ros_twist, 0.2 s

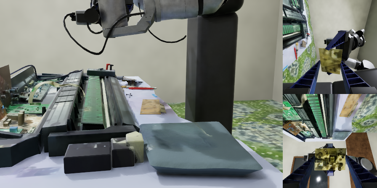R 290 10 291, 1 76 -66, -100 0 -1, 81. L 290 18 293, -1 -100 0, 0 0 100, 55. Camera 354 1136 259, -14 -97 -20, -99 14 0

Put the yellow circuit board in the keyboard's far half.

right_twist: {linear: {x: 0.000, y: 0.000, z: 0.000}, angular: {x: -0.01, y: -0.01, z: -0.01}}
right_gripper: {position: 0.041}
left_twist: {linear: {x: 0.000, y: 0.000, z: 0.000}, angular: {x: 0.00, y: 0.00, z: 0.00}}
left_gripper: {position: 0.020}
